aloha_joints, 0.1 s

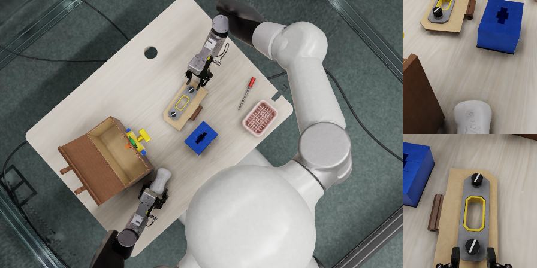R joints 63 32 -119 -37 58 -41 64, 394 -180 59, -22 73 -65, 96 28 -1, 32. L joints -37 66 107 -99 -35 -8 -2, 207 169 19, 25 -64 -73, -93 -36 0, 56. Camera 182 -22 1421, 5 -4 -100, -67 -74 0
[-0.645, 1.152, 1.869, -1.728, -0.607, -0.133, -0.035, 0.80, 1.104, 0.567, -2.084, -0.643, 1.014, -0.707, 1.121, 0.45]

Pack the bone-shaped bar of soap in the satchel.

[-0.645, 1.151, 1.869, -1.727, -0.606, -0.133, -0.035, 0.22, 1.104, 0.567, -2.084, -0.643, 1.014, -0.707, 1.121, 0.45]
